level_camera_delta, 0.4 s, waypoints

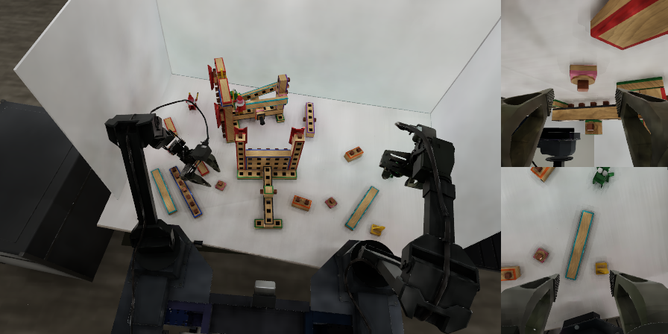R 417 743 389, 7 98 18, 92 1 -40, 54. L -129 951 506, 64 71 -30, 41 1 91, 61. Camera 996, 1 87 50, 100 -1 0

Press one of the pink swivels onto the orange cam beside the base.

R500500500500500500501 L503504493497501500500
